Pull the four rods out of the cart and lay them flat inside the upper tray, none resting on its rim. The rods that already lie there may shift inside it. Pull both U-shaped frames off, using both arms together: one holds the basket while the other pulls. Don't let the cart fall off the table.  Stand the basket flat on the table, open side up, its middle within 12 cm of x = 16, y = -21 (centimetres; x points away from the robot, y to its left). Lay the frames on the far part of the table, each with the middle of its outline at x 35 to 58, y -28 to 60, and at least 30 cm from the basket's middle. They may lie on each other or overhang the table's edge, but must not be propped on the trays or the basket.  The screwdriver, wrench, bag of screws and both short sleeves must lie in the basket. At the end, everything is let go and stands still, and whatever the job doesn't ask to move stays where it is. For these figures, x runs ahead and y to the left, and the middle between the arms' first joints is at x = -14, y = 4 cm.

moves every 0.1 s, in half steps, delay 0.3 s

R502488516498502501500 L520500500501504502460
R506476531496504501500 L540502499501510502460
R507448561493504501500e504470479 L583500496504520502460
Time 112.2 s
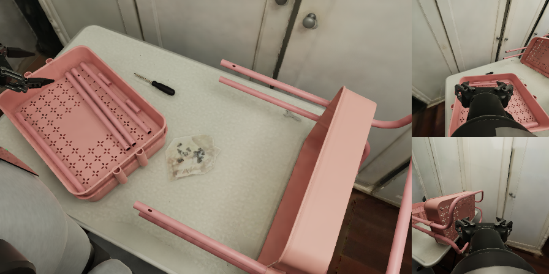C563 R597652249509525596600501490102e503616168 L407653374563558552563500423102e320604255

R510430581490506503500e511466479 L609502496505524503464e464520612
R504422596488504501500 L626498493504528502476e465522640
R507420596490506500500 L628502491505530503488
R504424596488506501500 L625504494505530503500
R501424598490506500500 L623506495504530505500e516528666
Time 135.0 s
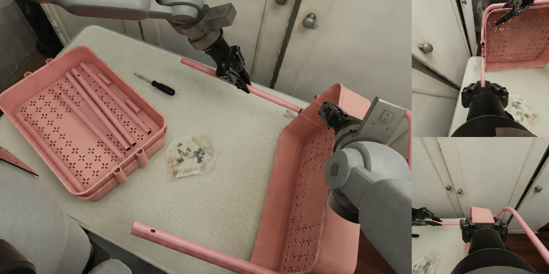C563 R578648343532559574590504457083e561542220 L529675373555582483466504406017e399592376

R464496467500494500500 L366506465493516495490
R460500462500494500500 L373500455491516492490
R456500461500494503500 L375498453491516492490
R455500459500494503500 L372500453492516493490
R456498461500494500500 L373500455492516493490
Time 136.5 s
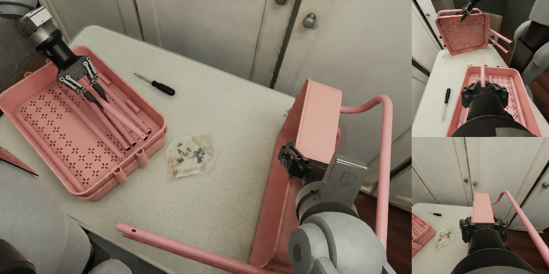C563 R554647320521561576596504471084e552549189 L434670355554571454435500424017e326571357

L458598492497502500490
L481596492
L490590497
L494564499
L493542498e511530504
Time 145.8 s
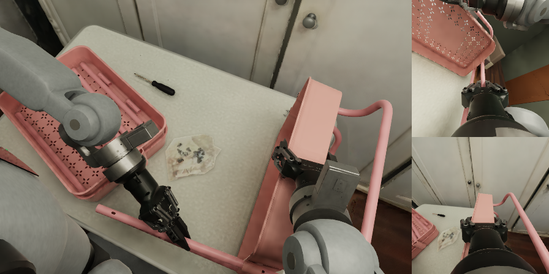C563 R551646321518558580596505474080e552550189 L495665272558552437480434427017e378606371

R517534474490504500490 L485508491
R517534474490504500490 L485508491
R517536474490504500490 L485508491
R516536475490504500490 L485508491
R516536475490504500490 L485508491
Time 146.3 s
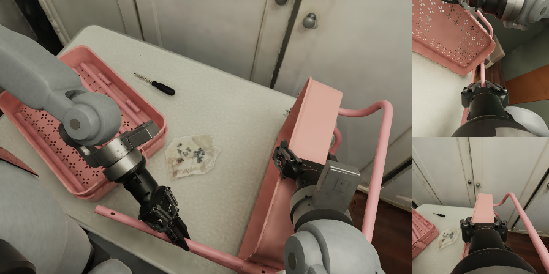C563 R551646321518558580596506474080e552549189 L495665272557552437480434427016e379604372

R516536475490504500490 L485510491498506504490
R516534475489504499490 L487512493498512504490
R517534474489504499490 L487514493499514506490
R517534474492504499490 L487514493499514506490
R516534475492504499490 L484508492499508506490e525470516
R516536475490504500490 L482504494499504506490e519466518
R516536475490504500490 L476502496
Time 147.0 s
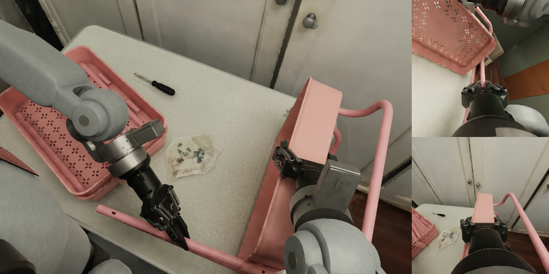C563 R551646321518558580596505474080e552549189 L494666272552553433476434429017e381603373

R517536474489504499490 L472504497
R517536474489504499490 L469504496
R517536474490504500490 L471504495e497476510
R517536474490506500490 L482498496e501474512
R517536474490506500490 L482496499
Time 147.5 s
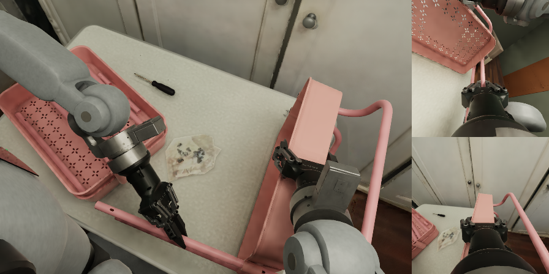C563 R551646321518557580596505474080e552549189 L492666273550554432476434429017e383599375

R517536474490504500490 L484496502
R516536475490504500490 L488496504
R516536475490504500490 L488496504
R516536475490504500490 L487496505
R517536474490504500490 L492496503e501482507
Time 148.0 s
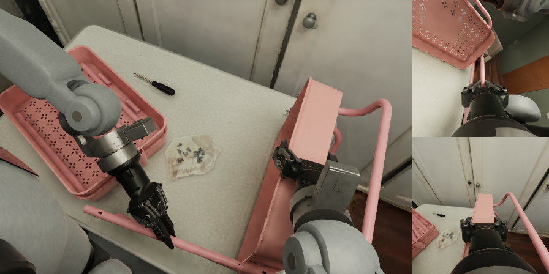C563 R551646321518557580596505474080e552550189 L487667273549554432476433430016e381595376

R517536474490504500490 L500496500e508484507
R517536474490504500490 L500496497
R516536475490506500490 L500496497
R516536475490506500490 L502496499
R515536473490504500490 L502496499
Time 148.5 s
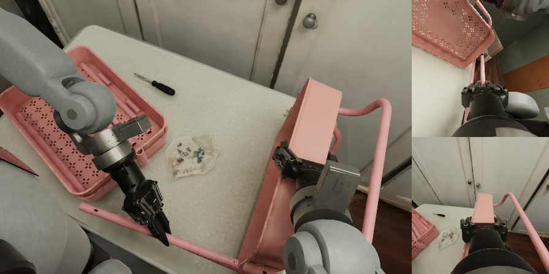C563 R551646321518557580596505474080e552549189 L485667274549555432476433430016e379593376

R515540473488504501490e502510499
R514536476490504500490
R513536475490504500490
R513536475490504500490
R513536475490504500490
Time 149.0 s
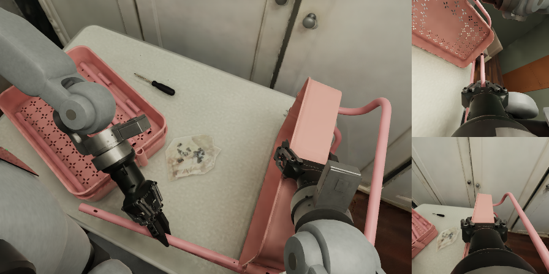C563 R551646321519558580596505474079e552549189 L485666274549554432476433430016e379593377

R513536475490504500490
R513536475488504501490
R513536475488504501490
R513536475491504502490
R513536475491504502490
R512536473491504502490
R512536473490504500490
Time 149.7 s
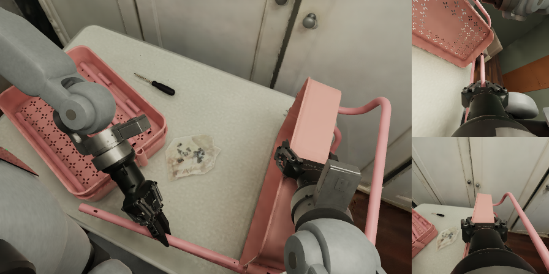C563 R552646321519558580596504474078e552550188 L485666274549554432476433430016e379593377

R510536474488504501490
R510536474488504501490
R510536474490504500490
R510536474491504502490
R510536474491504502490
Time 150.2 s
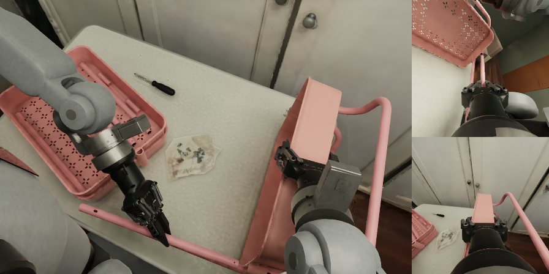C563 R552646321519557580596505474078e552550188 L485666274549554432476433430016e379593377

R510536474490504500490
R510536474488504501490
R510536474488504501490
R510536474490504500490
R510536474491504502490
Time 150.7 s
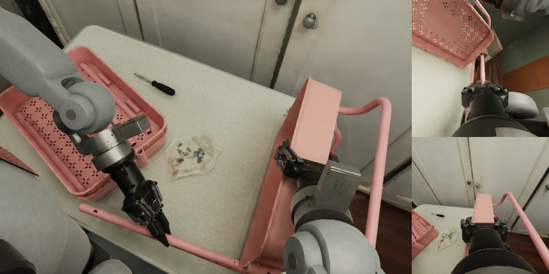C563 R552646321519557580596505473078e552550188 L485666274549554432476433430016e379593377

R510536474491504502490
R510536474488502501490
R510536474488502501490
R510536474490504500490
R510536474491504502490
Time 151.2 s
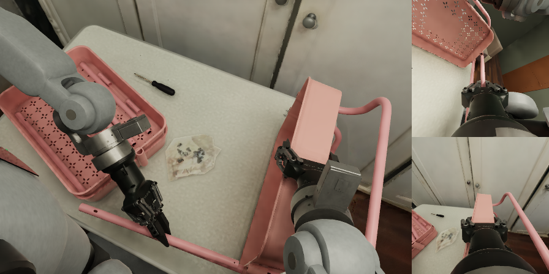C563 R552646321520557580596505473078e552550188 L485666274549554432476433430016e379593377

R510536474491504502490
R510536474488504501490
R510536474488502501490
R510536474491502502490
R509536475491504502490
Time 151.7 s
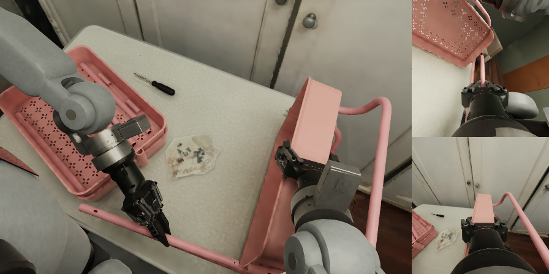C563 R552646321520557580596504473078e552550188 L485666274549554432476433430016e379593377

R507536474488504501490
R507536474488504501490
R507536474491504502490
R507536474491504502490
R507536474488502501490 L472496522503502498490
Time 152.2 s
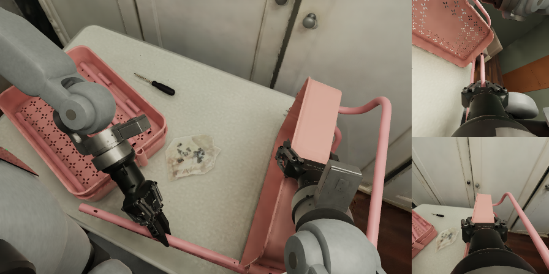C563 R552646321520558579596504473077e552550188 L485666274549554432476433430016e378592377

R507536474488502501490 L445492543506504495490
R507536474488502501490 L423488570512508493490
R507536474491502502490 L413480581517512489490
R507536474491502502490 L414480591517512486490
R507536474488504501490 L413482586516512488490
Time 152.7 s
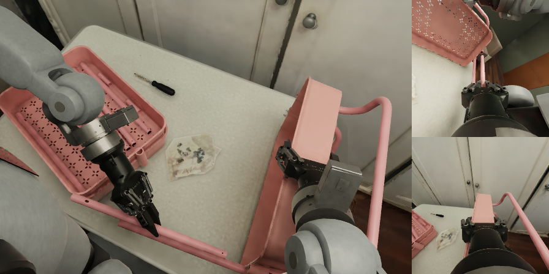C563 R552646321520557579596504473077e552550188 L477665280549555432472436428016e370587376

R506536475488504501490 L416486591517510489490e384458449
R506536475491502502490 L416488591516510488490e391468438
R506536475491502502490 L416492594516510488490
R507536474490502503490 L417496598517508489490
R507536474488504501490 L415500599517508489490
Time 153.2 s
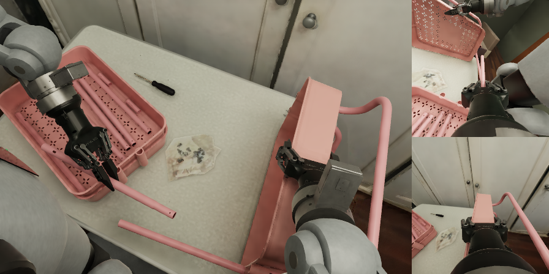C563 R552646321520557579596504473077e552550188 L452660304547559435454453425016e339572366

R506536475488504501490 L414502598516510488490
R506536475491502502490 L416510597517510489490
R506536475491502502490 L420516599517508489490
R506536475490502503490 L428534587517508489490
R506536475490504503490 L435556582519508488490
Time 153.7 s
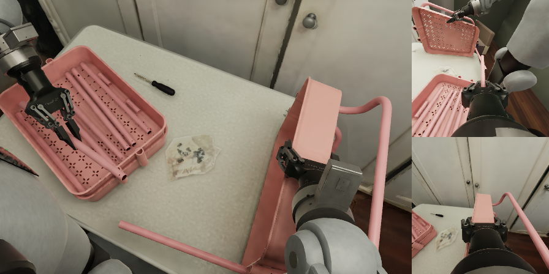C563 R552646321520558579596504473077e552550188 L429659327547563438441470425016e322566353

R506536475490504503490 L446580558514508492490
R505536473490502503490 L456600545512506493490
R505536473491502502490 L471608528509504495490
R503536475491502502490 L476612521504502499490
R503536475488502501490 L484602512e533548530
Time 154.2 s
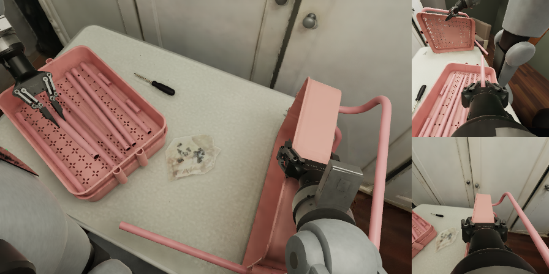C563 R553646321520558579596504473076e552550188 L416671342549565442432487428016e319566350

R503536475488502501490 L487594510e526552517
R503536475490504503490 L495564509
R503536475491504502490 L496540508
R503536475490502503490 L495520509
R503536475490502503490 L494510505
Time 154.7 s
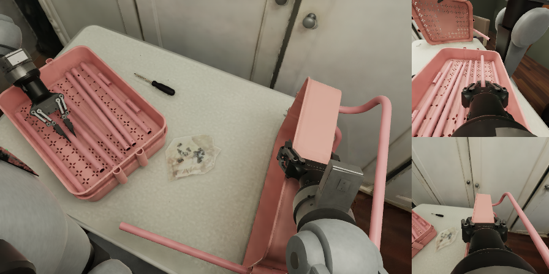C563 R553646321520558579596504473076e552550188 L413696345549566442430490430017e328574358

R503536475490502503490 L495504504
R503536475490502503490 L495504504
R503536475490502503490 L495504504
R503536475491502502490 L497504502
R503536475491502502490
R503536475490502503490
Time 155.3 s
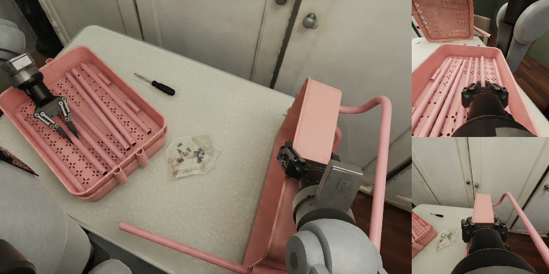C563 R553646321520558579596504473076e552550188 L413699346549566443430490429017e330577360

R503536475490502503490
R503536475490502503490
R503536475490502503490 L500500500501500502521
R503536475490502503490 L500500500501500502521
R503536475490502503490 L500476500502500499517
R503536475490502503490 L497458502502500499505
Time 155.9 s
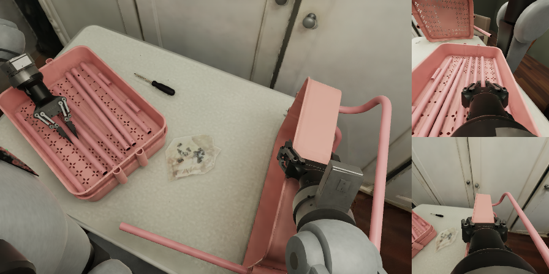C563 R553646321520557579596504473076e552550188 L412700346548567443430490429018e329576359

R503536475490502503490 L506430495498498501500
R503536475490502503490 L519410488496496501500
R503536475490502503490 L542416469494494502500
R503536475490502503490 L560432453491494505500
R503536475490502503490 L584450429485492507500
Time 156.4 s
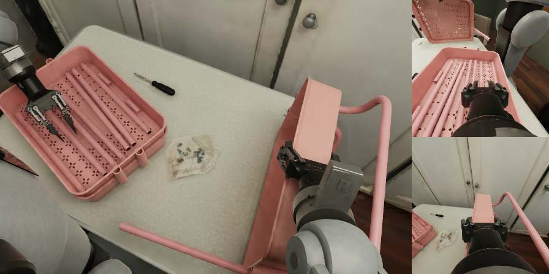C563 R553646321520557579596504473076e552550188 L412687345548567443432488428036e326572356

R503536475490502503490 L597466419485488510500
R503536475490502503490 L604476409483490508500
R503536475490502503490 L604480409482490509500e537550527
R503536475490502503490 L601486408483488511500e543562525
R503536475490502503490 L602488410482486509500
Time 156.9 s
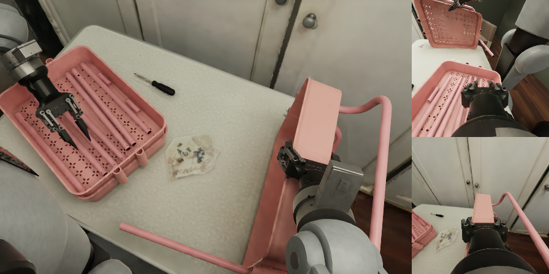C563 R553646321520557579596504473076e552550188 L433677329550564441442474423036e328574357

R503536475490502503490 L601492408482488509500
R503536475490502503490 L599494409483488511500
R503536475490502503490 L599494409483488511500
R503536475490502503490 L599494412483488511500e576586506
R503536475490502503490 L597496414483488511500e580590495
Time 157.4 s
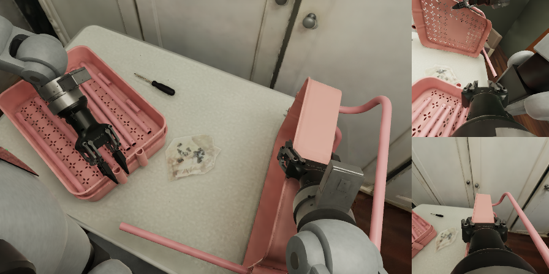C563 R553646321520557579596504473076e552550189 L460676307551559438457455422036e342589364

R503536475490502503490 L600496417483486511500
R503536475490502503490 L595504420483488511500
R503536475490502503490 L592510423485490510500
R503536475490502503490 L575530434491492507500
R503536475491502502490 L562542439495496504500e580538485
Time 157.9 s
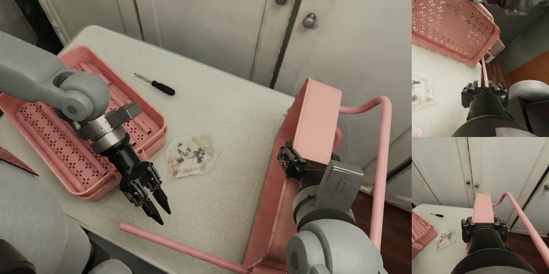C563 R553646321520557579596504473076e552549189 L484675286553555435470440425036e362608365

R503536475491502502490 L542544457e566516497
R503536475490502503490 L527536473
R503536475490502503490 L512520493
R503536475490502503490 L503506498
R503536475490502503490
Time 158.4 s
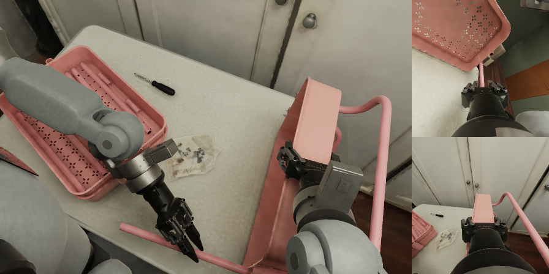C563 R553646321520557580596504473076e552549189 L500682270554552434476434429036e381620361

R503536475490502503490
R503536475490502503490
R503536475490502503490
R503536475490502503490
R503536475490502503490
R503536475490502503490 L500498500500498500464
R503536475490502503490 L500498500501498502464
R503536475490502503490 L499496498501498502476e511482514
R503536475490502503490 L498498501501498502484e515478519
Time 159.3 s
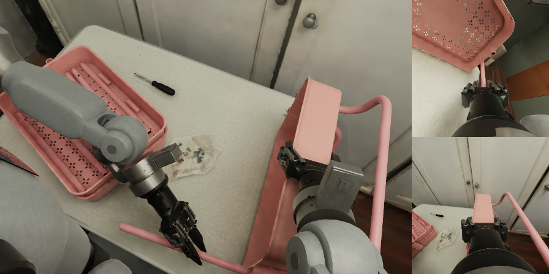C563 R553646321520557580596504473076e552549189 L501684269554553435477435428024e383621361

R503536475490502503490 L494494505502500503484
R503536475490502503490 L489492506501502507485
R501536476488502501490 L485490510501504507490
R501536476490502500490 L480490513501504504490e512458531
R501536476491502502490 L477492510e507456532
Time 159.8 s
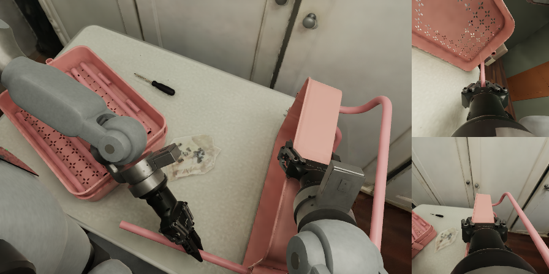C563 R553646321520557579596505473076e552550189 L501684269553555435478435427017e384618363

R500538474490502503490 L475496507
R502538473488502501490 L471496505
R502538473488500501490 L468498505
R502538473488500501490 L464498503e488470517
R505538473490502500490 L461500502e488468520
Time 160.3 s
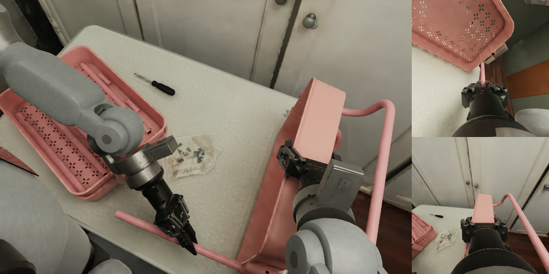C563 R553646321520557579596505472080e552550188 L497682273551556435478435427017e384611368

R506540472490502500490 L456500502
R506540472488502501490 L452502500
R508540471488502501460 L462504494499502506490
R511548469488502501460 L500500500500500500490
R508542471488502501460 L500500500
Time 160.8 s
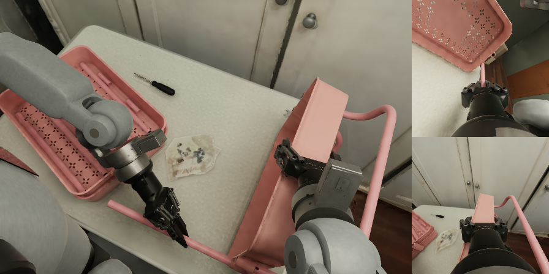C563 R552645321520557580596505473083e552550188 L493681276552556435478436427017e381607370

R511542471488504501490 L509502495
R509540470488504501490 L508502497
R509540470488504501490 L504502499
R508540471488504501490
R508540471488504501490
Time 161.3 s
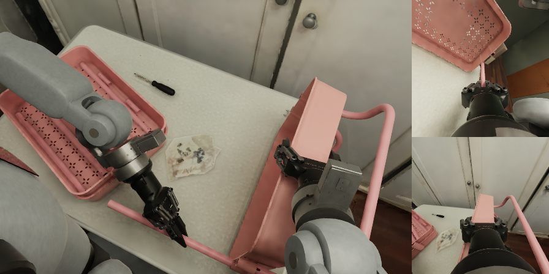C563 R552645322519557580596504474081e552549189 L493681276552555435477436427016e380607370

R506540472488504501490
R506540472488502501490 L500500500499502506490
R506540472490502503490 L500502500498506507490
R508540471490502503490 L500502500498508507490
R508540471490504503490 L496504498498508507490
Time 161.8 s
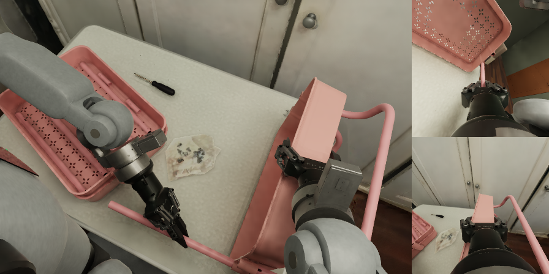C563 R552645321520557580596504473081e552549189 L493681276552555435477436427016e381607370

R508540471488504501490 L493500501499504506490e527472515
R506540472488504501490 L490498500501502507490e522466518
R505540471488504501490 L487498503
R506540472488504501490 L484498502
R506540472488502501490 L480498503
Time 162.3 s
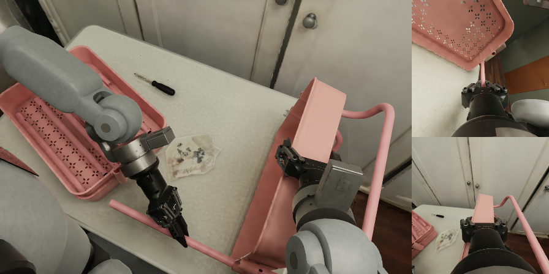C563 R552645321520557580596504473081e552549189 L493681276546557432477433429017e386604372

R505540471488502504490 L478498504e496476511
R505540471487502503490 L478498504e500472513
R505540471488502501490 L482498504
R503540472490502503490 L482498504
R503540472490502503490 L484498505
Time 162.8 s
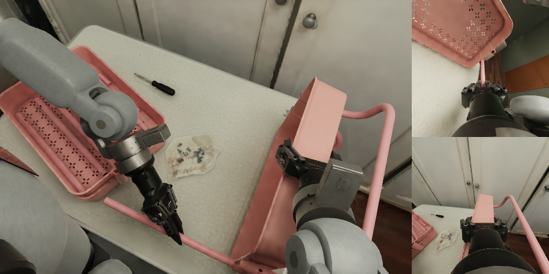C563 R553645321520557580596504473080e552549189 L490680277545558432477434429016e385600374

R503540472488502501490 L484498505
R503540472488502501490 L484498505
R503540472488502501490 L484498505e496480508
R503540472488502501490 L485496504e499478508
R503540472488502501490 L491496502
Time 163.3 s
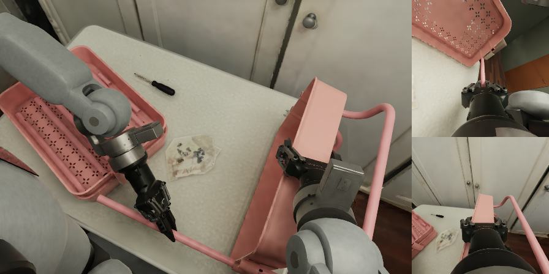C563 R553645321520557580596504473080e552549189 L486680279545558432477433429016e383597375

R503540472488502501490 L496496498
R503540472488502501490
R503540472490502503490
R503540472490502503490
R503540472488504501490
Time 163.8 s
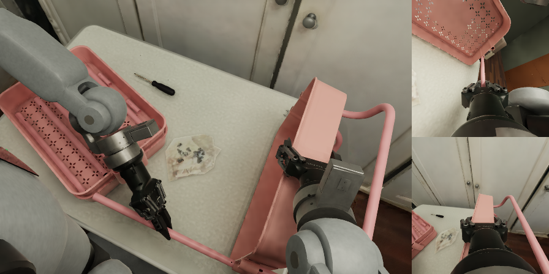C563 R553645321520557580596504473080e552549189 L484680280545558432477434429016e382595376

R503540472488504501490
R503540472490502503490
R505540471490502503490
R505540471488502501490
R503540472488502501490
R503540472488502501490
R503540472488502501490 L491490505503500508490
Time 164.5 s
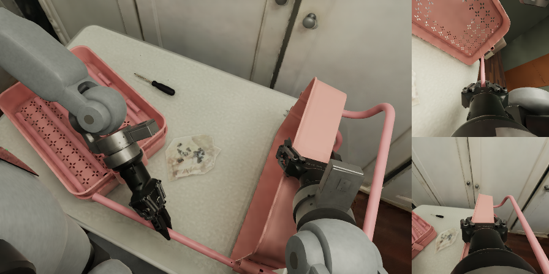C563 R553645321520557580596504473080e552549189 L484680279545558432477433429016e382594376

R503540472488502501490 L482478509508498517490
R503540472488502501490 L463466524511502514490
R503540472488502501490 L443464534513508510490e474430518
R502522483488502501490 L423480558513510497490e437428511
R501502494490504500490 L411492568512516486490
R496476508492500496490 L401502575510514484490
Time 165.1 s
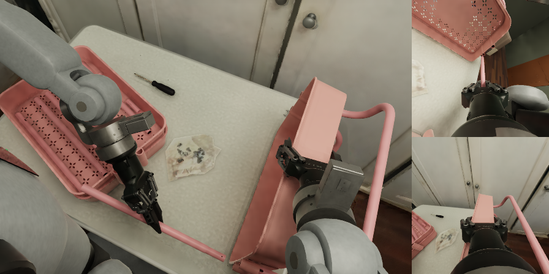C563 R553645321520557580596504473080e552549189 L477676284538566435484436425016e378588378

R490450526495494491460 L408498574511514481490
R483432536500488490460 L407500573509514483490
R480428536504484492460 L408500574509514483490
R474442525504480492490 L408502580512514483490
R471450518502478493490 L410504583512512483490e400486434
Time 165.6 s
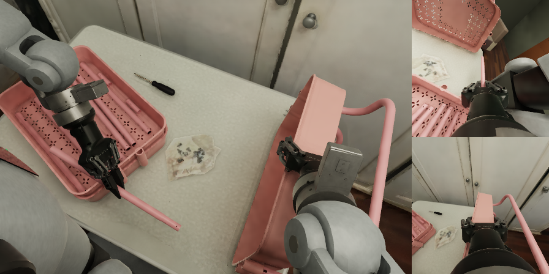C563 R552641322521562575596499473077e552547189 L454674302539568438465448422016e354573374

R468458507502474496460 L410504583509512483490e409494432
R468462502505472496460 L410504586511512481490
R470466498506468495460 L408506587512512483490
R469468496505464493460 L408506587512512483490
R469470493505462493490 L416526581512512486490
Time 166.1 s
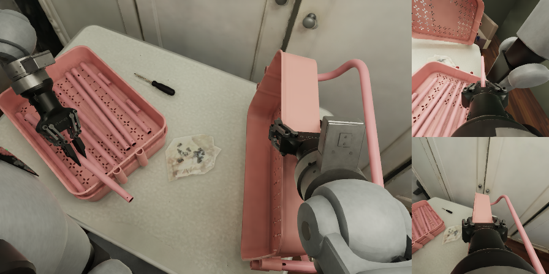C563 R542629326505560580600496497073e548535191 L427673323542566438444465425016e328567359

R469470493507462492490 L422544576512510486490
R468474492505462493490 L447572546507506492490
R461476492506462495490 L469594525
R458478492505460493490 L488592507
R453480491503460495490 L489586506e537542532
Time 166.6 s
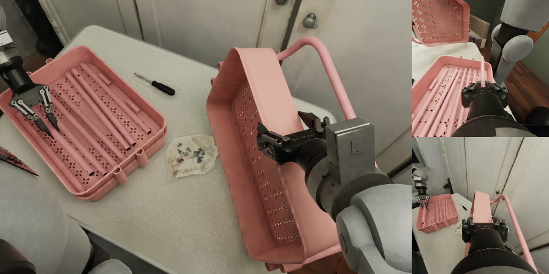C563 R530624322478558578594491533072e545527191 L408681340545565439433481429016e322567353

R450482491505460496490 L492562503e522538516
R447488488505460496490e517522509 L497538505
R445492488503458495490e520522515 L499518506
R441490490503458495490 L500506503
R443490489503460495490 L500502503
